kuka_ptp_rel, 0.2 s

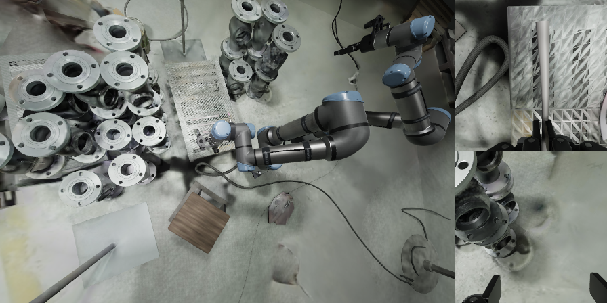R joints -72 -54 -112 -78 82 16, 376 -316 594, 47 0 -88, 0 -100 -1, 87. L joints -23 -77 -134 -59 90 -10, 255 522 286, 0 0 -100, 97 -22 0, 9. Camera 139 709 1172, 4 -27 -96, -47 -85 22

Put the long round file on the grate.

R: GRIP(87.6)
L: PTP_REL {A1 -3.21, A2 -4.51, A3 -1.39, A4 5.92, A5 0.00, A6 -3.15}
L: GRIP(0.4)
